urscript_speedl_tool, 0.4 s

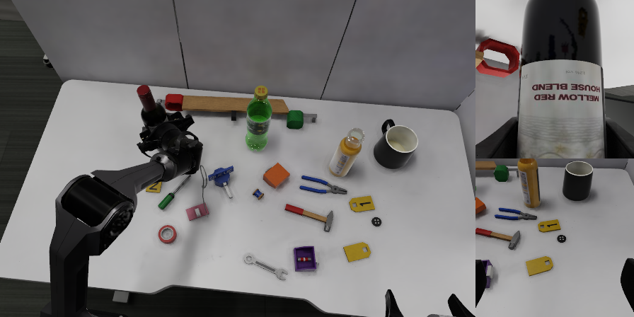R 317 692 81, 8 48 87, 100 -1 -8, 99. L -203 818 519, -46 54 70, -83 3 -56, 61. Camera 938, 0 89 46, 100 0 0

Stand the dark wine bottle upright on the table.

speedl(in_tool([0.000, 0.000, 0.000, 0.00, 0.00, 0.00]), a=5) # right
rq_move(0) # right
speedl(in_tool([0.003, 0.003, -0.003, 0.01, 0.02, -0.02]), a=5) # left
rq_move(129) # left
